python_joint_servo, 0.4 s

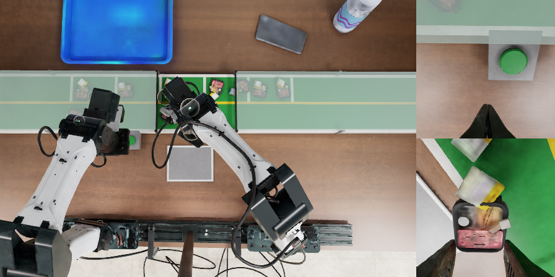R joints 39 115 86 -61 0 -20, 295 -9 79, 1 -1 -100, 85 -53 1, 37. L joints -9 88 56 -59 -1 -10, 245 212 91, -2 0 -100, 1 -100 -1, 0. Camera 157 -17 998, 12 -2 -99, 2 -100 2
right.servo_j([0.683, 2.007, 1.502, -1.059, 0.001, -0.344])
right.gripper.move(0.037)
left.servo_j([-0.152, 1.536, 0.978, -1.032, -0.012, -0.179])
left.gripper.move(0.000)

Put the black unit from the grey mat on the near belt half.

right.servo_j([0.617, 2.140, 1.608, -1.047, -0.003, -0.468])
right.gripper.move(0.026)
